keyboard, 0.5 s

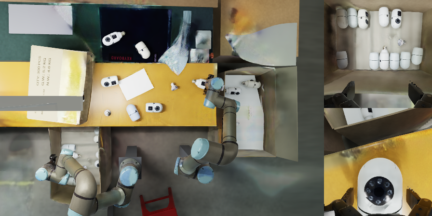R 484 2071 74, 0 100 0, -27 0 -96, 87. L -595 2147 -487, 0 100 0, 0 0 -100, 88. Camera 2660, 8 100 -4, 100 -8 0

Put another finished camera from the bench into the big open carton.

R> a1 x58
